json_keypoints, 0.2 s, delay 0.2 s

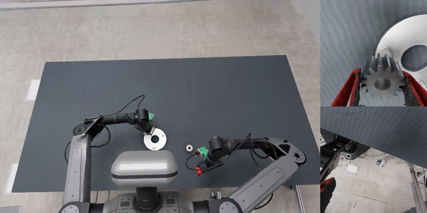R 162 -271 182, -29 2 -96, 34 -93 -13, 97. L 406 43 70, -1 0 -100, -43 -90 1, 42. Camera 74 -44 1205, 40 0 -92, -3 -100 -1
{"right": {"points": [196.4, -273.5, 297.1, 141.7, -215.9, 189.7, 181.6, -325.1, 174.9]}, "left": {"points": [407.3, 43.0, 189.5, 392.8, 14.5, 69.7, 419.6, 70.7, 69.3]}}

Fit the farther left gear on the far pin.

{"left": {"points": [404.2, 33.9, 179.4, 393.8, 13.2, 59.5, 413.2, 53.7, 59.3]}}
